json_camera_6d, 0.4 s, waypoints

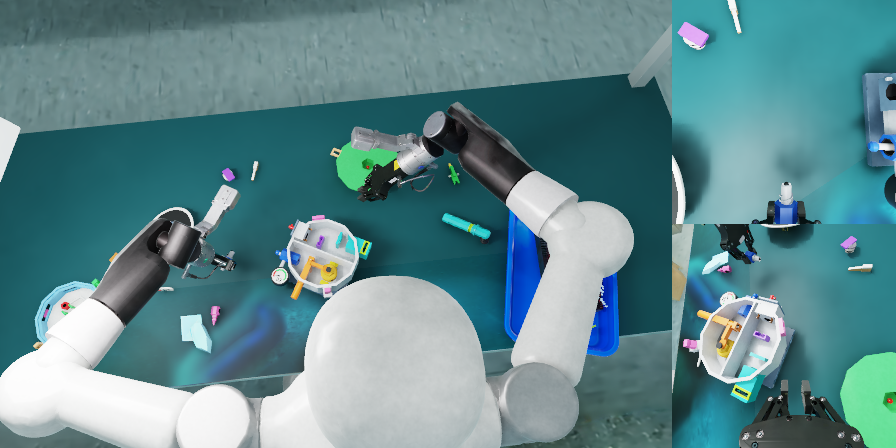R 65 -72 1183, -63 42 65, 1 -83 55, 16. L -271 92 1239, 15 19 97, 90 38 -21, 25. Camera 1260, -1 -36 -93
{"right": {"position": [0.065, -0.072, 1.183], "rotation": [-0.776, -0.356, -0.520, 0.011, -0.833, 0.553], "gripper": 0.016}, "left": {"position": [-0.271, 0.092, 1.239], "rotation": [0.407, -0.906, 0.115, 0.901, 0.377, -0.215], "gripper": 0.025}}

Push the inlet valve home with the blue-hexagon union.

{"right": {"position": [0.065, -0.072, 1.183], "rotation": [-0.776, -0.357, -0.519, 0.012, -0.832, 0.555], "gripper": 0.016}, "left": {"position": [-0.251, 0.073, 1.234], "rotation": [0.735, -0.677, 0.031, 0.638, 0.676, -0.367], "gripper": 0.000}}
